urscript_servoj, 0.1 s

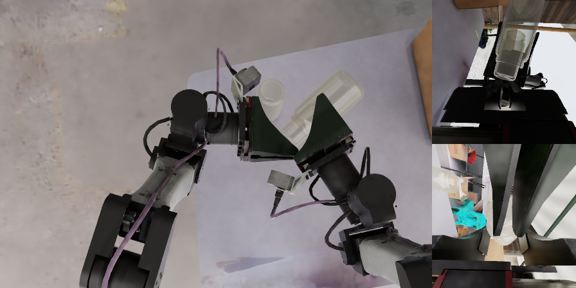R joints 3 95 19 76 -17 -105, 406 -188 999, 94 35 0, -9 24 97, 62. L joints -26 130 75 53 75 -90, 343 -125 982, -18 -98 -1, 2 -2 100, 12. Camera 129 36 1821, 28 -4 -96, -15 -99 0
servoj([0.0564, 1.6505, 0.3328, 1.3187, -0.3015, -1.8271]) # right
rq_move(75) # right
servoj([-0.4456, 2.2637, 1.3026, 0.9292, 1.3062, -1.5637]) # left
rq_move(220) # left

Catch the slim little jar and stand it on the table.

servoj([0.0480, 1.6522, 0.3349, 1.2855, -0.3132, -1.5977]) # right
rq_move(131) # right
servoj([-0.4457, 2.2637, 1.3026, 0.9292, 1.3043, -1.5637]) # left
rq_move(219) # left
